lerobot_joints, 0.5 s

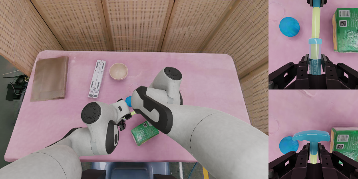R joints 15 11 4 -135 22 141 15, 455 -59 110, -13 22 -97, -87 -50 0, 17. L joints -26 -1 -3 -159 -39 168 21, 383 62 110, 14 -22 -97, -85 -53 0, 27. Camera 243 -2 879, 37 1 -93, 6 -100 2
{"right_j1.pos": 15.3, "right_j2.pos": 11.5, "right_j3.pos": 3.7, "right_j4.pos": -135.4, "right_j5.pos": 22.4, "right_j6.pos": 141.5, "right_j7.pos": 15.4, "right_grip.pos": 20, "left_j1.pos": -25.9, "left_j2.pos": -1.2, "left_j3.pos": -3.2, "left_j4.pos": -158.7, "left_j5.pos": -38.5, "left_j6.pos": 168.3, "left_j7.pos": 21.1, "left_grip.pos": 32}

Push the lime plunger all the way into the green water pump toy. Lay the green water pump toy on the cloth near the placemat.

{"right_j1.pos": 16.0, "right_j2.pos": 11.0, "right_j3.pos": 4.3, "right_j4.pos": -136.0, "right_j5.pos": 23.1, "right_j6.pos": 141.9, "right_j7.pos": 16.1, "right_grip.pos": 5, "left_j1.pos": -25.9, "left_j2.pos": -1.3, "left_j3.pos": -3.1, "left_j4.pos": -158.8, "left_j5.pos": -38.5, "left_j6.pos": 168.3, "left_j7.pos": 21.0, "left_grip.pos": 0}
